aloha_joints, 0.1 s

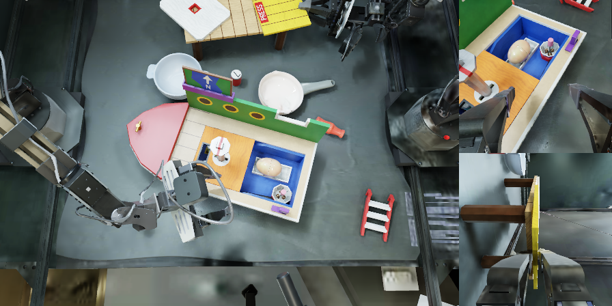R joints -72 27 47 -66 -82 -76, 285 -167 106, 11 99 -4, 0 4 100, 6. L joints -41 15 27 81 47 -119, -178 31 114, 26 -81 -53, -95 -31 0, 62. Camera -313 20 825, 30 -1 -95, 0 -100 1
[-0.719, 0.260, 0.466, 1.408, 0.826, -2.081, 0.98, -1.265, 0.478, 0.812, -1.156, -1.430, -1.325, 0.09]

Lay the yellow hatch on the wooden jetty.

[-0.719, 0.260, 0.466, 1.408, 0.826, -2.081, 1.00, -1.262, 0.483, 0.808, -1.145, -1.437, -1.333, 0.00]
